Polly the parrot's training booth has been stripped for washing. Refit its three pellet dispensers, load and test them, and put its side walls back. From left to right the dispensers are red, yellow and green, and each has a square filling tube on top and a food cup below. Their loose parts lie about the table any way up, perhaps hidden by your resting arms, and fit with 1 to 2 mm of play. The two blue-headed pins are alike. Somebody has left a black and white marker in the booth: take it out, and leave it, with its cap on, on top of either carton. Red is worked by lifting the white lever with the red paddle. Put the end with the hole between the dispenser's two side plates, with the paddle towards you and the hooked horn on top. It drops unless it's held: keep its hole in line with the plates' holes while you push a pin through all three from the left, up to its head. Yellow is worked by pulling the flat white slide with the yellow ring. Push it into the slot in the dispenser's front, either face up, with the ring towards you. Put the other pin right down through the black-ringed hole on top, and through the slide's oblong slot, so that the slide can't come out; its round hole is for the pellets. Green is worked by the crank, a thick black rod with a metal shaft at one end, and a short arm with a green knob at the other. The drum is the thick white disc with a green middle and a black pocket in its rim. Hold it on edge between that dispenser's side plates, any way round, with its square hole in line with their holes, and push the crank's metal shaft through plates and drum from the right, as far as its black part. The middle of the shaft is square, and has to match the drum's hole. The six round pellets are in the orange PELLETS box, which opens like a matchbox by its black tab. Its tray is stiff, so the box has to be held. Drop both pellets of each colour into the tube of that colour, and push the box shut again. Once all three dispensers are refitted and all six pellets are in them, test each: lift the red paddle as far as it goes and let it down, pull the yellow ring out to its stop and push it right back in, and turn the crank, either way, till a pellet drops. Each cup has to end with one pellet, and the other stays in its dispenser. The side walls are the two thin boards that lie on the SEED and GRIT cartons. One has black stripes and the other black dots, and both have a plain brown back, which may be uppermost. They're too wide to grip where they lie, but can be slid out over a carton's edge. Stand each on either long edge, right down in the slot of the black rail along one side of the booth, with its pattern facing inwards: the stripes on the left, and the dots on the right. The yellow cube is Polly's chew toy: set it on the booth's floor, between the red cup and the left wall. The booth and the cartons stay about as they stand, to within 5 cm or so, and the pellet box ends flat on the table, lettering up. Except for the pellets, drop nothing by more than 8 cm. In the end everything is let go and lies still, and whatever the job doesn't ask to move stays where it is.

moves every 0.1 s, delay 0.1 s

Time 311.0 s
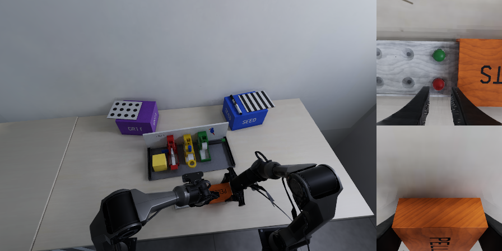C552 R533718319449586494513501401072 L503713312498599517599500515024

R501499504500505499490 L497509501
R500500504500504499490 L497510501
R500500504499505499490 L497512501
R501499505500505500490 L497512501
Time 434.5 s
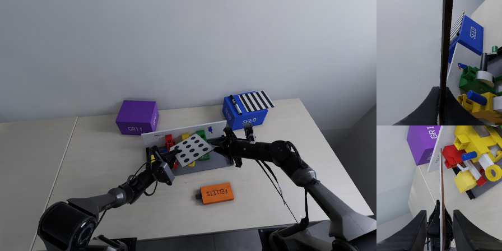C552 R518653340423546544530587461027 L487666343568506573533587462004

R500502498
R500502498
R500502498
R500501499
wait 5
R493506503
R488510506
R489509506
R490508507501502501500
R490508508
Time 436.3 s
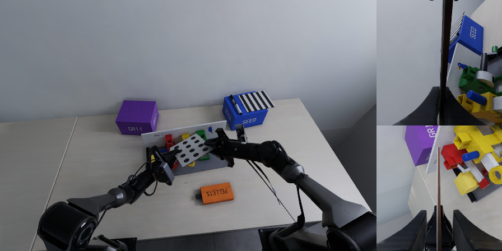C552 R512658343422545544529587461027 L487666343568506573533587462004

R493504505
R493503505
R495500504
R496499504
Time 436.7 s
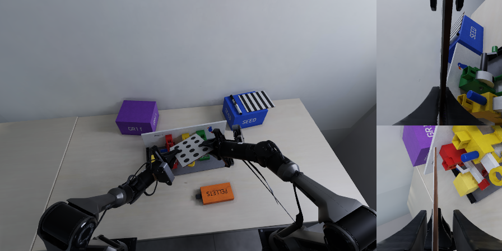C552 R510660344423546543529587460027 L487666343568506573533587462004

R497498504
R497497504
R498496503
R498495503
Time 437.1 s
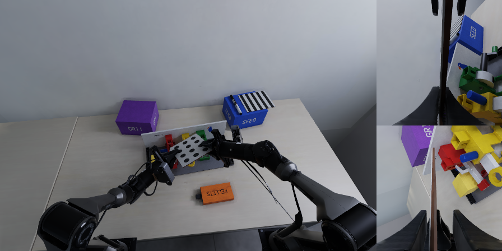C552 R509661345423546543530587460027 L487666343568506573533587462004

R499495503
R499495503
R499495502
R499495502
R499495502
R499495502
R499495502
R499495502
R500495502
R500495502
R500496502
R500495502
R500495502
R500496502
R500496502
R500496502
R500496502
R500496502
R500496502
R500497501
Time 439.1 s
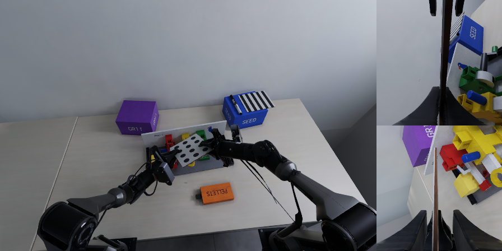C552 R509660345423546544529587461027 L487666343568506573533587462004

hold
hold
hold
R500499500500500500473
R500499500500500500473
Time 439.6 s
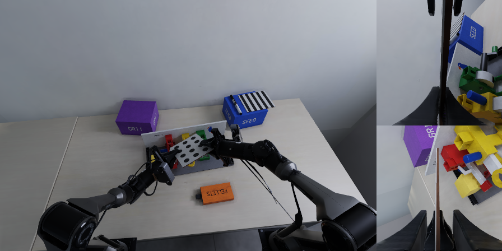C552 R509660345423546544529587461012 L487666343568506573533587462004

R500499500500500500488
hold
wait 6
L500500500500499499517
L500499500500499499517
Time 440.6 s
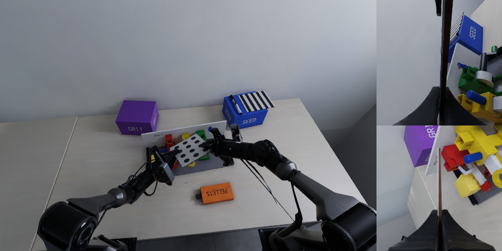C552 R509660345423546544529587461004 L487666343568506573533587462008

L500500500500500500512
L500502499
L500502499
L500502499
L493502492
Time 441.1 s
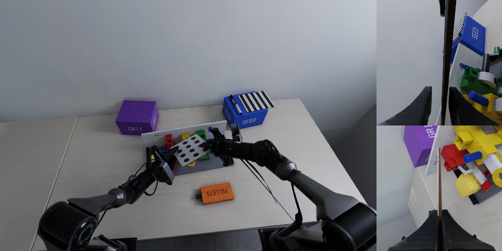C552 R509660345423546544529587460004 L487666343568505574534586463019

L487502486
L489501487
L489499487
L489498487
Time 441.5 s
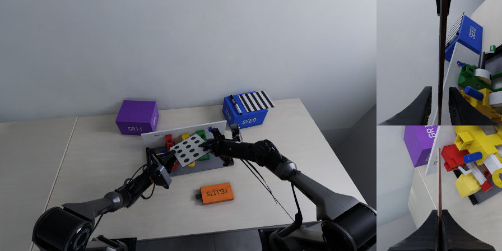C552 R509660345423546544529587461004 L484666339568506573533586462019

L488499487
L490500488
L492500490
L495500493
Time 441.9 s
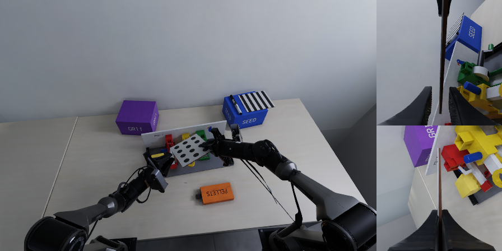C552 R509660345423546544529587461004 L480666336568506573533586462019

L495500493
L495500493
L494500492
L494500492
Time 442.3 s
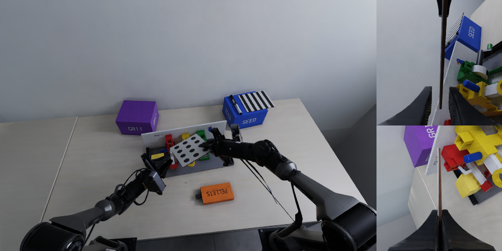C552 R509660345423546544529587461004 L479666334568506573534586462019

L496500494
L498501496
L499501497
L499501498
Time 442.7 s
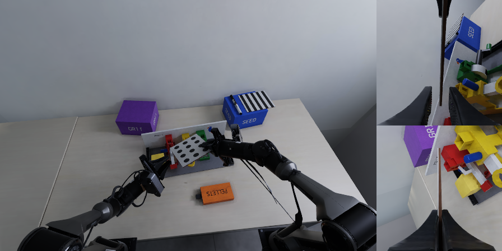C552 R509660345423546544529587461004 L478665333568505573533586462019

L499501498
L499501498
L499501498
L500501498
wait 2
R507501493503501498497 L493501505498496501500
R514501487505502496497 L487502511496492501500
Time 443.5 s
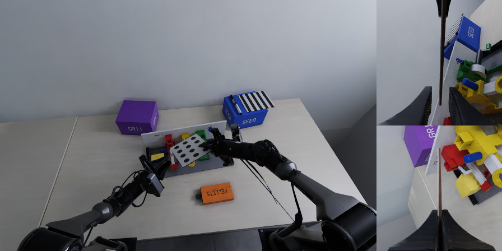C552 R509660345423545544529587461004 L478665333568505573533586463019

R528506475510503492497 L474504522492485501500
R537510466514505489497 L462505532489478501500
R547520472519507481497 L449504536485472499500
R553528482522508475497 L440505536482468497500
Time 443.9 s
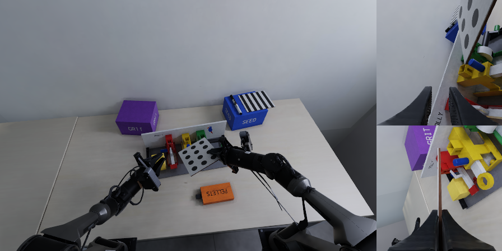C552 R520662336430546554536589472004 L467667341552514584540583461019

R551530499522508471497 L437506528479467494500
R546528511521508469497 L437506520478467491500
R542522517521507469497 L442506509477468487500
R541517517522505468497 L446506502477470485500
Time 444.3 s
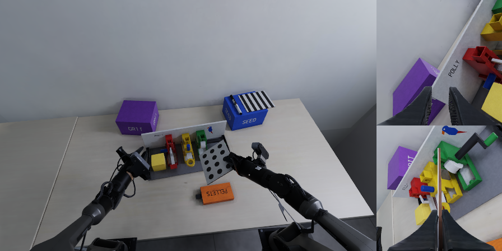C552 R536672338450550571562577489004 L447668348521531593562569462019

R538511515522504468497 L455506493477473482500
R536507513521503468497 L462506488478475481500
R533502512522502467497 L473505482479478480500
R531499511522502467497 L480503479480481479500
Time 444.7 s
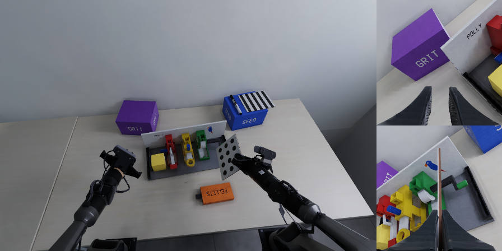C552 R548675343468543584585553505004 L433670346502550586584545471019

R518498522520499466497 L490500474480485476500
R506497534519497465497 L500498471481488474500
R493499543514496471497 L508496473484492477500
R485501547510496477497 L510495477487494481500
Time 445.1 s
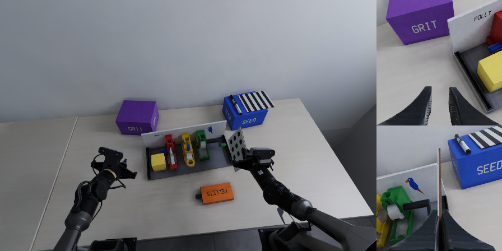C552 R552676352480535591597517514004 L430671337505566575597515481019

R485503538507497485497 L509495484491496487500
R489507529506498490497 L507495489494498491500
R494511518504499495497 L504496494497499495500
R496513513503499498497 L503496497
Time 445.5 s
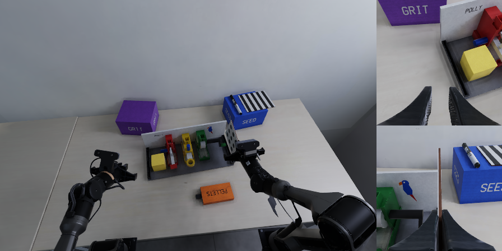C552 R547680362482534592598502519004 L432670333510571570599502484019

R498511510 L502496499
R500510509503501501497 L501496500
R501505506503501501497 L501496500
R501501504503501501497 L502496500
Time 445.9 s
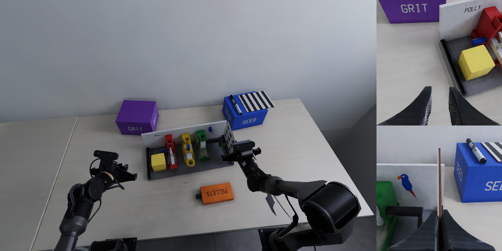C552 R546684364481533592598502519004 L432670333510571570599501485019

R502499503 L502496500
R502499502 L501496500
R502499502 L501497500
R502499501 L501497500
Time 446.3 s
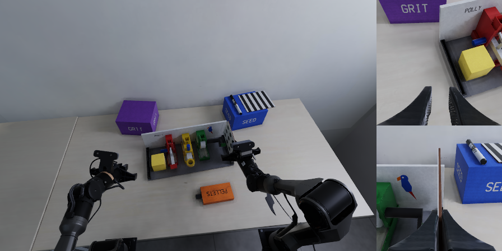C552 R546684364481533593598502519004 L432670333510571570599501485019

R502499501 L502497500
R502499501 L501497500
R502499501 L501497500
R502499501 L501496500
R502499501 L502497500
L501497500
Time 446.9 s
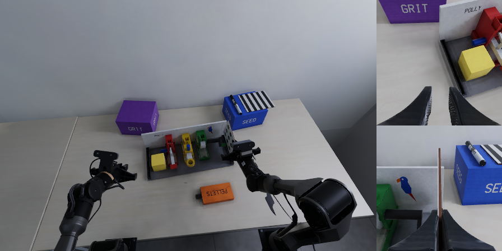C552 R546684365481531593598502519004 L432670333510571570599501485019

L501497500
L501497500
R501502501 L502497500
R501503502502500499497 L501497500
R500503503 L501497500
R500503503503501499497 L501497500
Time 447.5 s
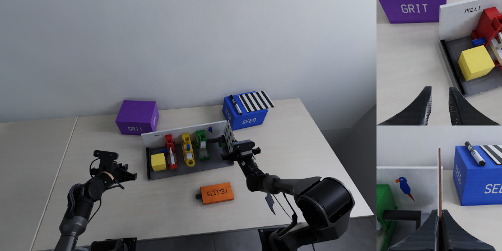C552 R546684365482530594598501519004 L432670333510571570599501485019

R501502502 L502497500
R500501501 L501497500
L501497500
L501497500
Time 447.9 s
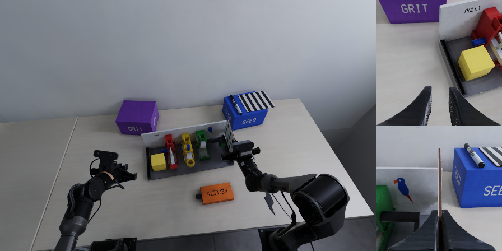C552 R546685366482529594598500518004 L432670333510571570599501485019

L501497500
L502497500
L502497500
L501497500
L501497500
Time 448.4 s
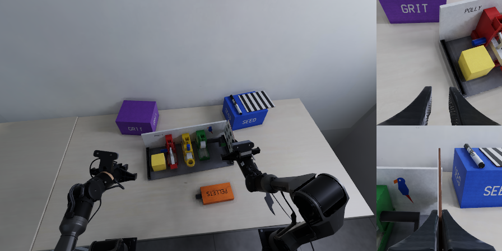C552 R546685366482529594598500518004 L432670333510570570599501485019

L501497500
L501497500
L501497500
L501497500
R500501500 L501497500
R500503500499500500497 L501497500
R500504500 L501497500
R500505500 L501497500
R500507500 L500497500
R499509499 L501497500
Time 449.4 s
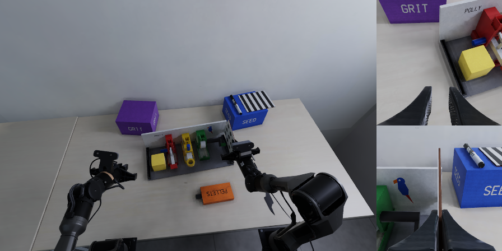C552 R546685366483528594598501518004 L432670333510570570599501485019

R499508497497499499497 L501497500
R500507495497499499497 L501497500
R500507493495499499497 L501497500
R500507492494499499497 L502497500
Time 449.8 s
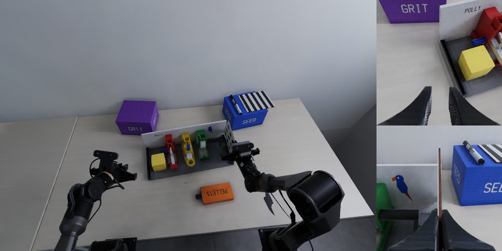C552 R546687366483529594598501517004 L432670333510570570599501485019

R500508495492499498497 L501497500
R500506499492499498497 L501497500
R499506501491499498497 L501497500
R499507502490499498497 L501497500
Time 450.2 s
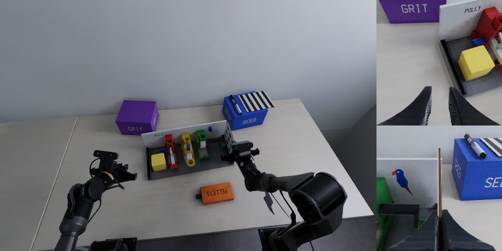C552 R546688366483535592598501518004 L432670333510570570599501485019

R499508502490499499497 L501497500
R499508502491499499497 L501497500
R499509502491499499497 L502497500
R499509502492499499497 L502497500
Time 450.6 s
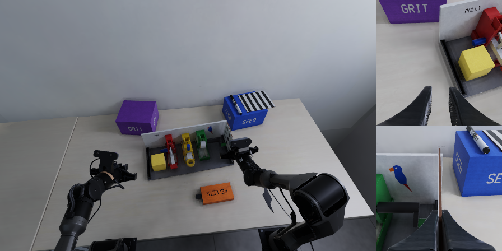C552 R546689368484541590598501518004 L432670333510570570599501485019

R499509502492499499497 L501497500
R500509503492499499497 L501497500
R499509504493499499497 L501497500
R499509504495499500497 L501497500
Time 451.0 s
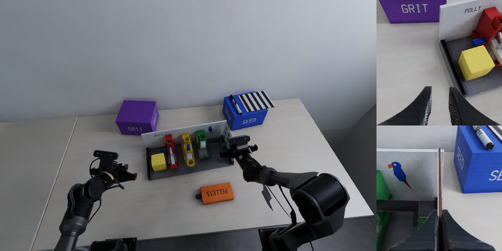C552 R545690369484546587598501518004 L432670333510570570599501485019

R500507502496499500497 L501497500
R500505501 L501497500
R500505500 L501497500
R500505500 L501497500
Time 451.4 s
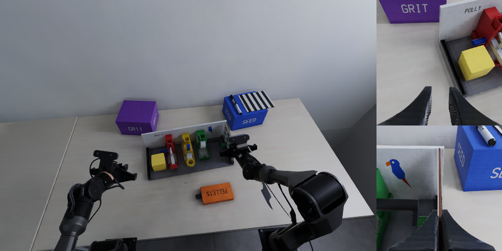C552 R545691370484548586598501518004 L432670333510570570599501485019

R500504500 L501497500
R500504500 L501497500
R500504500 L501497500
R500505500 L501497500
R500504500 L501498500
R500504500 L501498500
R500504500 L501498500
R500504500 L501498500
R500504500 L501498500
R500503500 L501498500
R500501500 L501498500
R500502500498499499522
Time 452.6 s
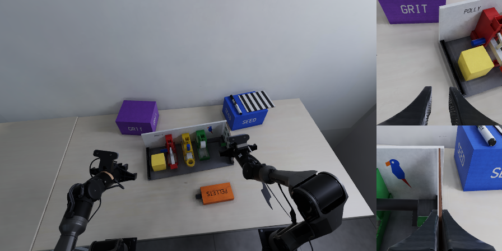C552 R545691370484548586598501518004 L432670333510571570599501485019

R500502499498500499522
R500502499498500500515
hold
R498501499
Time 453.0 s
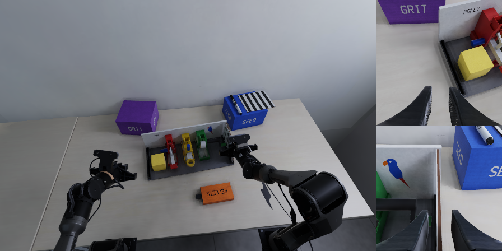C552 R546691370485548586599501517024 L432669333510571570599501485019

R497501499
R498501499
R499497491
R500492483
R500494484
R500495482498498499500
